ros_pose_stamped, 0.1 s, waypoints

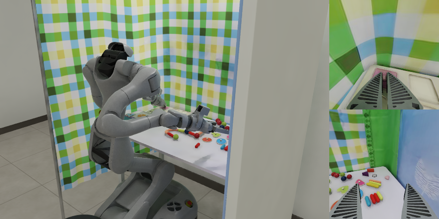R 326 -421 176, 88 -32 -35, -35 -94 -2, 119. L 723 322 25, 80 25 -54, 30 -95 0, 11. Camera -1012 -1138 825, 72 60 -34, 64 -77 0
right_pose: {position: {x: 0.3263, y: -0.4207, z: 0.1757}, orientation: {x: 0.808, y: -0.150, z: 0.563, w: 0.093}}
right_gripper: {position: 0.1191}
left_pose: {position: {x: 0.7230, y: 0.3220, z: 0.0251}, orientation: {x: -0.868, y: -0.133, z: -0.474, w: 0.070}}
left_gripper: {position: 0.0110}

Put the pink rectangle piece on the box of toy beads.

right_pose: {position: {x: 0.3261, y: -0.4199, z: 0.1759}, orientation: {x: 0.808, y: -0.151, z: 0.562, w: 0.093}}
left_pose: {position: {x: 0.7248, y: 0.3216, z: 0.0431}, orientation: {x: -0.870, y: -0.132, z: -0.470, w: 0.071}}
left_gripper: {position: 0.0069}
